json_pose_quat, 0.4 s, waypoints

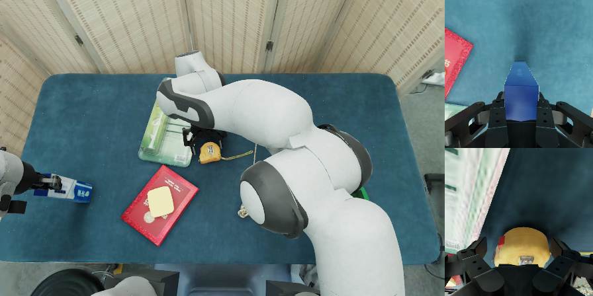R 486 83 18, -51 -17 -84, 33 -94 -1, 85. L 279 466 198, 9 3 -100, -8 100 2, 29. Camera 149 -3 870, 38 4 -93, 8 -100 -1
{"right": {"position": [0.486, 0.083, 0.018], "rotation": [0.043, 0.946, 0.161, -0.277], "gripper": 0.085}, "left": {"position": [0.279, 0.466, 0.198], "rotation": [0.045, -0.038, 0.998, 0.012], "gripper": 0.029}}

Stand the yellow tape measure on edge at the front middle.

{"right": {"position": [0.475, 0.077, 0.017], "rotation": [0.045, 0.950, 0.150, -0.271], "gripper": 0.081}, "left": {"position": [0.283, 0.467, 0.191], "rotation": [0.046, -0.039, 0.998, 0.013], "gripper": 0.007}}
